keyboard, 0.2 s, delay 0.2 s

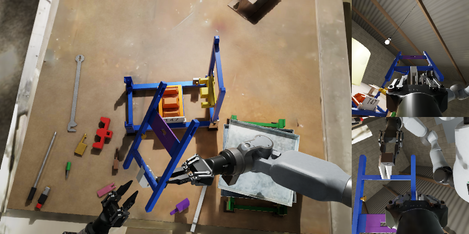R -19 837 122, -86 -40 -30, 47 -42 -78, 14. L -121 936 111, 60 -51 62, 46 -41 -79, 38. Camera 1149, 0 95 32, 100 0 0

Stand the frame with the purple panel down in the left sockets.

R> x14 L> d6 r1 w5 k1
